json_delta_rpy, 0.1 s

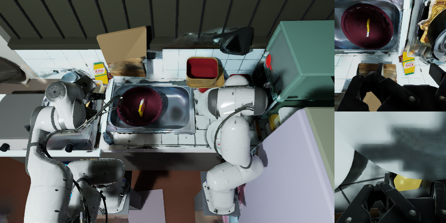R 484 -506 122, 11 -27 -96, 98 -12 15, 65. L 348 359 512, 49 2 -87, 1 100 2, 89. Camera -194 -25 1369, 48 2 -88, 1 -100 -1

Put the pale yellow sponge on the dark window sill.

{"right": {"position": {"x": -0.3, "y": -0.2, "z": 0.0}, "grip": 0.69}}
